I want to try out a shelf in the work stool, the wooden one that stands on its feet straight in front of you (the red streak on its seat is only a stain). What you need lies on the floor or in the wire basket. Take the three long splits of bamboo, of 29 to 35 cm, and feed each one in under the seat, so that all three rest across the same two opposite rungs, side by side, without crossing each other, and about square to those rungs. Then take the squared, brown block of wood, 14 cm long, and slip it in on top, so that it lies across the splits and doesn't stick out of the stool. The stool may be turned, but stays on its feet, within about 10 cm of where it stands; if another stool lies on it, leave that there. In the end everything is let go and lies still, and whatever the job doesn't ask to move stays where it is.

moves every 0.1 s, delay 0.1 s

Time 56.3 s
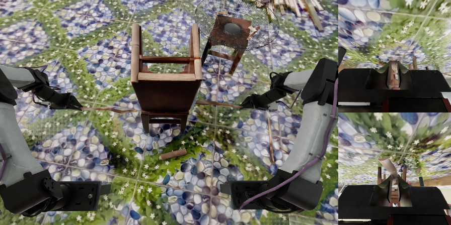C566 R600687341467595501499500400014 L385684336524597499506499600016

L502502497
L502502497
R495501498500495500490 L502502497
R491501497501491500490 L501502497
R488499500502489499490 L501502497
R484496502503488497490 L501502497
R480494504503490497490 L502502497
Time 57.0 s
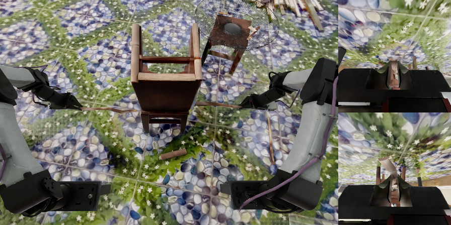C566 R599687341467595500503501400014 L385684336524597499506499600016

R478492505502494498490 L502502498
R475489505502497499490 L502502498
R473486508503500500490 L501502498
R468484509504501500490 L501502497
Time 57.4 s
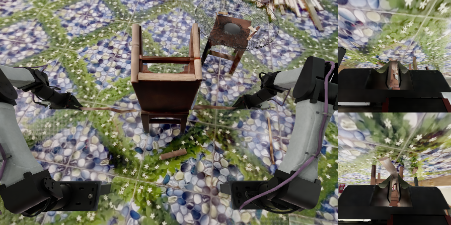C566 R590689339467594497510500400014 L385684336524597499506499600016

R465480513505501500490 L501502498
R463479517506501500490 L501502498
R462479518507502500490 L501502498
R461481517506503500490
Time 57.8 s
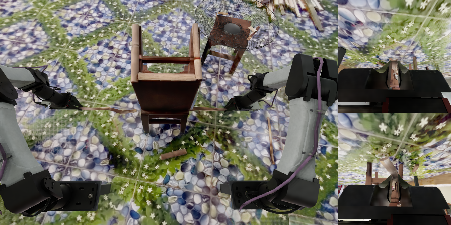C566 R578689338466594495511498401014 L385685335524597499506499600016

R461482515506503501490
R461483517506503501490
R461482517506503501490
R460481518506503500490
